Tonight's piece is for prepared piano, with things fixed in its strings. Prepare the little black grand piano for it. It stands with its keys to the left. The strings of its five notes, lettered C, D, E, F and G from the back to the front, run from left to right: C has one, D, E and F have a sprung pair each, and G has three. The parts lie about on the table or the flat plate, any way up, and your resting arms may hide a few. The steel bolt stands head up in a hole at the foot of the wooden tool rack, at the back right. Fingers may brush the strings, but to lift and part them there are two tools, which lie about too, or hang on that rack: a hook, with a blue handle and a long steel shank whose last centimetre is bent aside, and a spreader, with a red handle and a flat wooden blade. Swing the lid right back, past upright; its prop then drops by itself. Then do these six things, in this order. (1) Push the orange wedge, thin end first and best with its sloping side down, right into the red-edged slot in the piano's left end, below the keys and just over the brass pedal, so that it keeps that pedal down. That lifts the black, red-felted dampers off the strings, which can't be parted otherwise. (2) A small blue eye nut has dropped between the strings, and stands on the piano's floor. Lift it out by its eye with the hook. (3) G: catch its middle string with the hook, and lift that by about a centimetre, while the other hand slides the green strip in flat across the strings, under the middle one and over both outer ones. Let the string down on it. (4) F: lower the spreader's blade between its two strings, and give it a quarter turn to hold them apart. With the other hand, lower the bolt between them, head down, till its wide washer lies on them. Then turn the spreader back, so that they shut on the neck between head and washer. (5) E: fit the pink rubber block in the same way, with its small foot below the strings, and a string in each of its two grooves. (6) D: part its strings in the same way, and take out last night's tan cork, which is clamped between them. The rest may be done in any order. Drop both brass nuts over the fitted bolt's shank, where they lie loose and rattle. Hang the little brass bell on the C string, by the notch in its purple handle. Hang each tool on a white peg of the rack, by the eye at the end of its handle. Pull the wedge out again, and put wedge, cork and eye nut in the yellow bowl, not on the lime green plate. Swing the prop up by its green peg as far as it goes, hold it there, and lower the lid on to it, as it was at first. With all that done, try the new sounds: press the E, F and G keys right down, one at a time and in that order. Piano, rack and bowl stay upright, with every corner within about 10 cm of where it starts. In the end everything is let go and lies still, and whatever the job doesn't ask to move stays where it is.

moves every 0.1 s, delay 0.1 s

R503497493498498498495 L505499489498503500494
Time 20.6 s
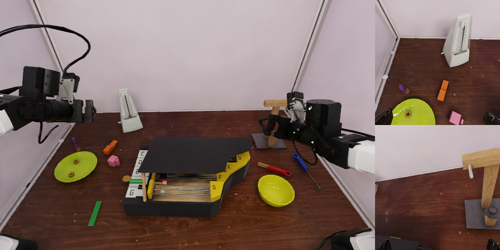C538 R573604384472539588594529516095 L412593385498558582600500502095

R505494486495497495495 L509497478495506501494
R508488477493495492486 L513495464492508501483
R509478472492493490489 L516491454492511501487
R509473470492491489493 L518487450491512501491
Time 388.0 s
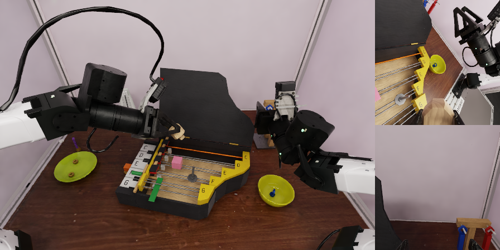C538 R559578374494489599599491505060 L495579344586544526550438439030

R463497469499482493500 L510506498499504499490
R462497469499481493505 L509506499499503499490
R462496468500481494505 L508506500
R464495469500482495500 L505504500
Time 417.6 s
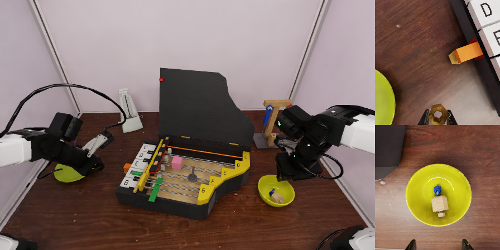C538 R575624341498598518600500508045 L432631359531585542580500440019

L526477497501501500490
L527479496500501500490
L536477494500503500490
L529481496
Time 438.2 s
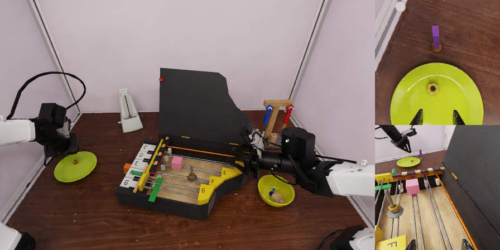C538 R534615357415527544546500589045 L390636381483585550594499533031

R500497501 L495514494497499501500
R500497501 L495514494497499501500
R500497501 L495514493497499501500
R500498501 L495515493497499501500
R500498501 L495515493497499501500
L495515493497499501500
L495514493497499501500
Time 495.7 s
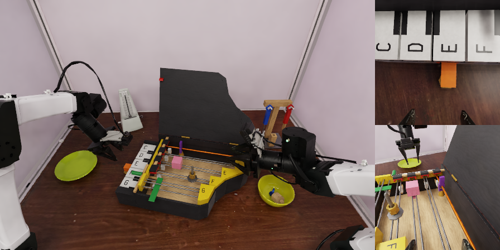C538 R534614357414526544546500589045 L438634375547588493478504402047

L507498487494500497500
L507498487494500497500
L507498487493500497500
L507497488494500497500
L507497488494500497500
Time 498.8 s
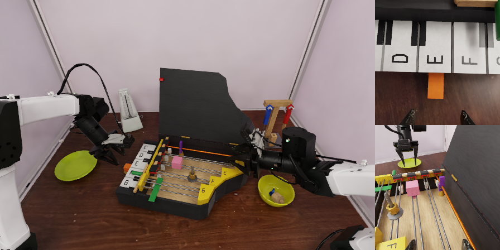C538 R534614357414526544546500589045 L441636369549586486477497403047

L507519504503500500500
L505517507504499500500
L505517506504499500500
L504514506503500501500
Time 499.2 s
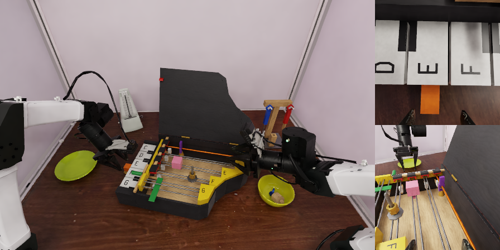C538 R534614357414526544546500589045 L443641368549586485477496403047

L504512506503500501500
L504511507504500501500
L503512507504500501500
L502511506503500501500
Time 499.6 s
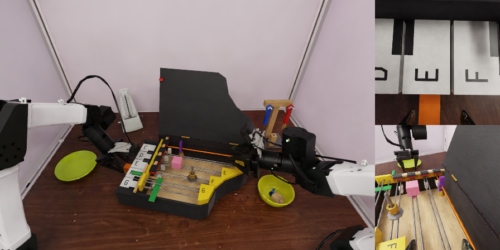C538 R534614357414526544546500589045 L444643368549586486477497403047

L502511506503500501500
L501511506503500501500
L501509506503500501500
L500507506503500501500
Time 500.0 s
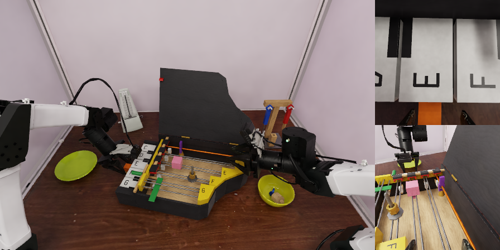C538 R534614357414526544546500589045 L445645368549586486477497403047

L500505506503500501500
L499505505503500501500
L499505505
L499505505
L499504505
L499504505
L499504505
L499504505
L499504505
L499504504
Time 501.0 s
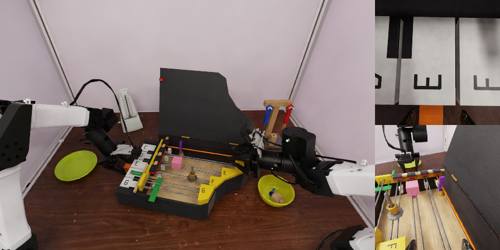C538 R534614357414526544546500589045 L445645368549586487477498403047

L499504503
L499503502
L498503501
L498502501
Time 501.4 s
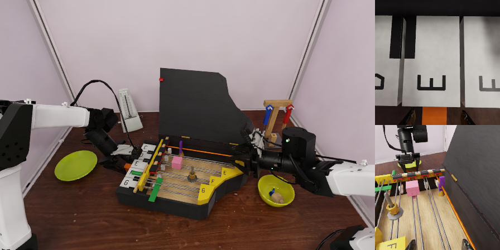C538 R534614357414526544546500589045 L446646369549586487477499403047

L498502501
L498502501
L498502501
L498502501
L498502501
L498502501
L498502501
L498501501
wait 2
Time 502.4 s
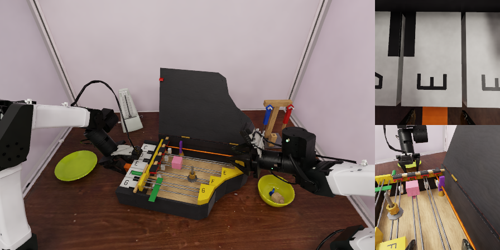C538 R534614357414526544546500589045 L445647369548587488477499403047

L500499500500500500460
L500499500500500500460
L500499500500500500467
L500499498499500500479
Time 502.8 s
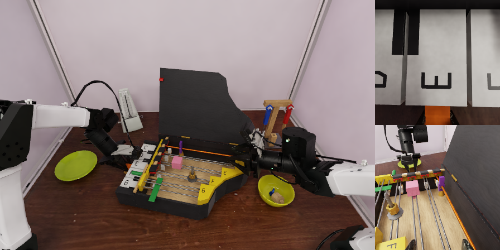C538 R534614357414526544546500589045 L445647370548587489477500403022

L500499497499500500479
L500499497499500500479
L497499498
L494499498
L490499499
L486499500
L484499501
L481499502
L478499503
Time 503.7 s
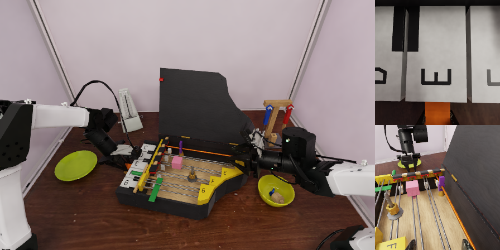C538 R534614357414526544546500589045 L443647370548587489477500403022

L478499503
L476498503
L473498504
L472490505
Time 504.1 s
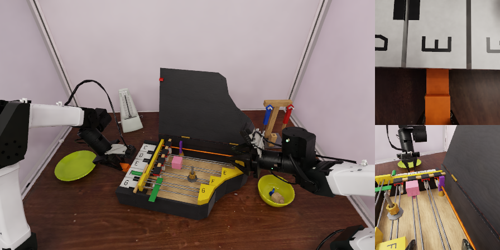C538 R534614357414526544546500589045 L438647371548587489478500402022

L473482506
L478469505
L483461504
L488462501
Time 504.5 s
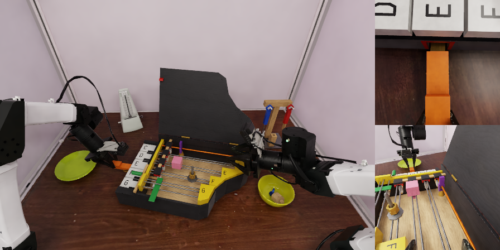C538 R534614357414526544546500589045 L432643373548587488478499402022

L490464499
L491473497
L492478498
L493481500
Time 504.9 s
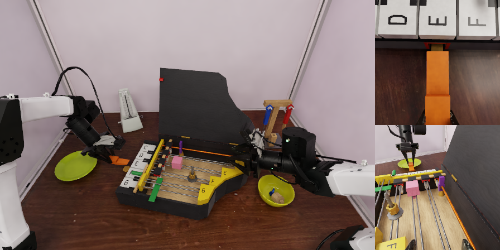C538 R534614357414526544546500589045 L431639372548587486477497403021

L494482502503500499490
L494482504504500499490
L494482504504500499490
L494483504504500499490
